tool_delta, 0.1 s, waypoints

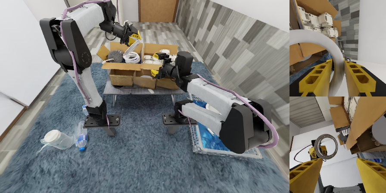R 59 331 501, -71 13 69, -7 96 -26, 79. L -36 238 586, 90 43 9, 44 -89 -11, 28. Camera 799, 1 79 61, 100 -2 0

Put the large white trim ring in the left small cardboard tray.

R500500500500500499499 L501525518476509472493
